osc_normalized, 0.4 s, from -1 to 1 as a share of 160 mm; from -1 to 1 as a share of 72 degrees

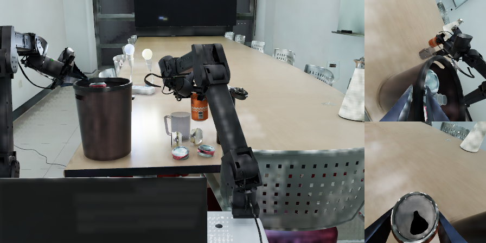R 574 -211 155, 69 -55 -47, -61 -79 4, 59. L 438 190 244, 37 -80 -46, -41 -59 70, 19. Camera -854 -151 488, 96 0 -29, 0 -100 -1

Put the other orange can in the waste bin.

[-0.119, 0.193, 0.389, -0.045, -0.046, 0.329, -0.17, 0.000, 0.000, 0.000, 0.000, 0.000, 0.000, 0.67]
